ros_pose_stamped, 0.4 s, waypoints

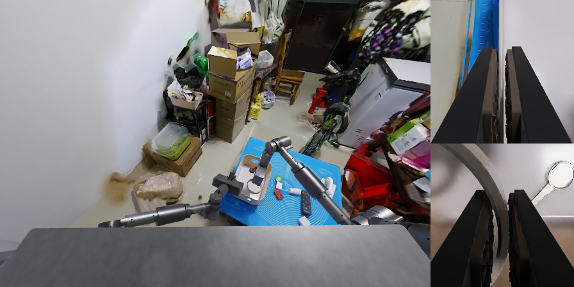R 489 -236 135, 1 0 -100, 89 -45 0, 6. L 520 -112 107, 67 -38 -64, -45 -89 7, 2. Base. Camera 84 1 912, 66 0 -75, -1 -100 -1
right_pose: {position: {x: 0.4891, y: -0.2360, z: 0.1346}, orientation: {x: -0.850, y: -0.526, z: -0.004, w: 0.000}}
right_gripper: {position: 0.0058}
left_pose: {position: {x: 0.5200, y: -0.1118, z: 0.1071}, orientation: {x: 0.883, y: -0.196, z: 0.406, w: 0.127}}
left_gripper: {position: 0.0022}
base: {forward: 0.0000, left: 0.0000, turn_left: 0.000}

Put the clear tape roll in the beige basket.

right_pose: {position: {x: 0.4891, y: -0.2410, z: 0.0446}, orientation: {x: -0.851, y: -0.526, z: 0.001, w: -0.001}}
right_gripper: {position: 0.0000}
left_pose: {position: {x: 0.5201, y: -0.1116, z: 0.1071}, orientation: {x: 0.883, y: -0.196, z: 0.407, w: 0.126}}
left_gripper: {position: 0.0000}
base: {forward: 0.0000, left: 0.0000, turn_left: -0.001}
